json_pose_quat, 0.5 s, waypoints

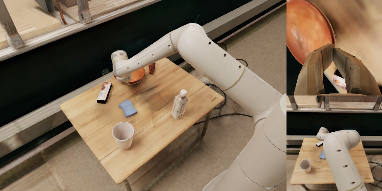R 800 0 71, 33 -34 -88, -62 62 -47, 44. Camera 20 542 952, 52 -45 -73, -65 -76 0
{"arm": {"position": [0.800, 0.000, 0.071], "rotation": [0.091, -0.370, 0.896, -0.227], "gripper": 0.044}}

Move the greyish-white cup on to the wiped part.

{"arm": {"position": [0.709, 0.063, 0.134], "rotation": [0.138, -0.329, 0.928, -0.104], "gripper": 0.050}}
